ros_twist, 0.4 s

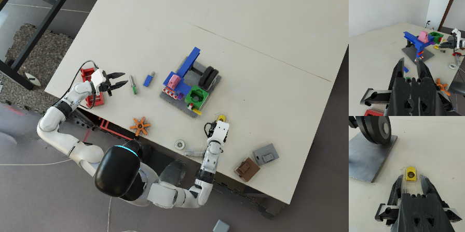R 371 -237 40, 86 7 -50, 8 -100 -1, 43. L 341 188 219, 72 -66 -21, -68 -74 0, 29. Camera 27 -169 1398, 21 9 -97, 41 -91 0

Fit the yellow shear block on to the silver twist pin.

right_twist: {linear: {x: 0.042, y: 0.006, z: -0.025}, angular: {x: 0.00, y: 0.00, z: 0.00}}
right_gripper: {position: 0.044}
left_twist: {linear: {x: 0.000, y: 0.000, z: 0.000}, angular: {x: 0.00, y: 0.00, z: -0.01}}
left_gripper: {position: 0.030}
